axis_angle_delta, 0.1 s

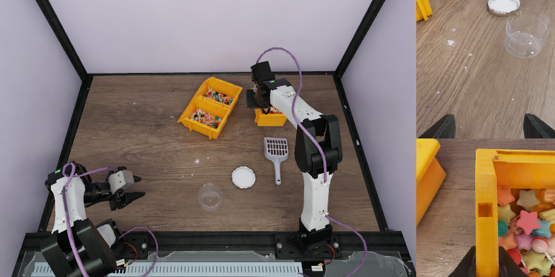R 511 -176 102, 51 3 -86, 4 -100 0, 9. L 151 223 134, 31 -81 -50, -93 -36 0, 46. Camera -169 5 945, 52 0 -85, 0 -100 -1

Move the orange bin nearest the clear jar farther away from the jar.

right position: 1.8 -1.0 -1.9; rotation: -0.23 -0.89 -0.39 4.0; gripper: 0.0
left rotation: 0.58 -0.81 -0.03 0.1; gripper: 4.5
